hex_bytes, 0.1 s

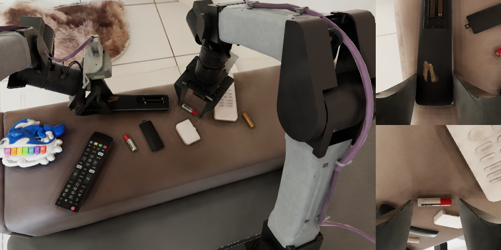R 96 562 344, 0 100 -1, 85 -1 -53, 59. L -107 559 336, 85 51 10, 12 0 -99, 46. Camera 578, 13 88 45, 99 -15 0

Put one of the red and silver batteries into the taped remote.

80080080080080080052D80280E81B7F2803808A74
